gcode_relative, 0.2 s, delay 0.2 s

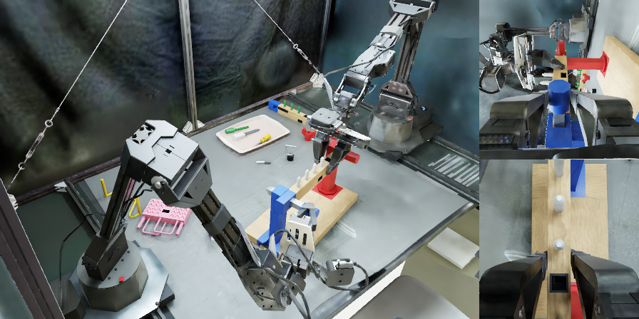R -97 -40 155, -9 45 -89, 98 20 0, 20. L -180 93 156, 45 -89 2, 0 -2 -100, 23. Camera -573 586 755, 63 -49 -60, -62 -79 0

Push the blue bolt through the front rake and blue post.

T1 G91 G1 X0.0 Y0.0 Z0.0 A0.0 B0.0 C0.0 S0.0
T2 G91 G1 X15.6 Y0.0 Z-1.0 A-0.1 B-0.4 C1.8 S0.0
